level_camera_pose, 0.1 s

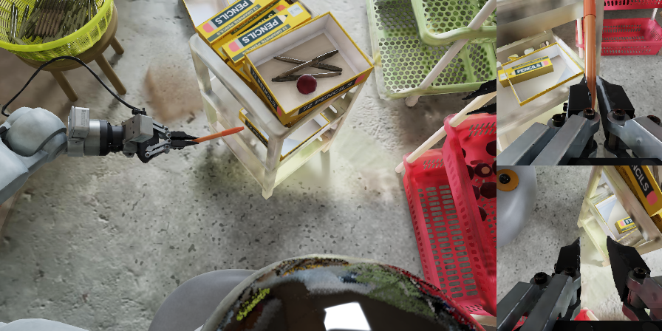R 350 533 282, -63 78 2, -12 -12 98, 22. L -112 742 307, 90 41 13, 11 7 -99, 8. Camera 1232, 0 95 32, 100 0 0
R588633320437578502488488598022 L472685327590541513511507401008

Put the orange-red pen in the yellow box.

R588633320437578502488488598023 L478670331592540505498516401000
